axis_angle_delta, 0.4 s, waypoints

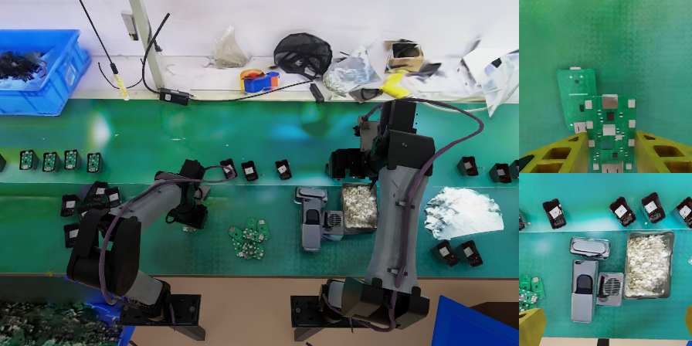R 270 -269 312, 46 2 -89, 2 -100 -2, 94. L 245 165 49, 8 0 -100, -28 -96 -2, 30. Camera -139 -31 918, 54 0 -84, 1 -100 1

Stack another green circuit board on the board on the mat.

right position: 0.0 0.0 0.0
left position: 1.0 1.6 -0.9; rotation: 0.05 0.50 0.86 0.2; gripper: 2.4
